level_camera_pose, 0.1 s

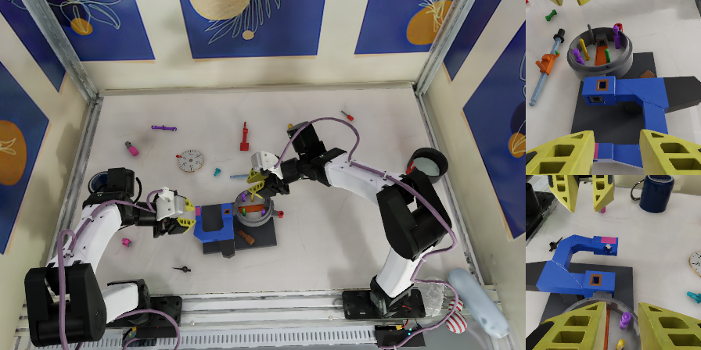R -39 818 451, -90 43 -13, -17 -6 98, 19. L -189 839 377, 84 50 18, 15 10 -98, 29. Camera 977, -1 86 51, 100 1 0
R490705363410543487483494598019 L453710344584550518515510402029

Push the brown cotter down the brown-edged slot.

R502707362410539480478500598024 L455709345576562519511517402028
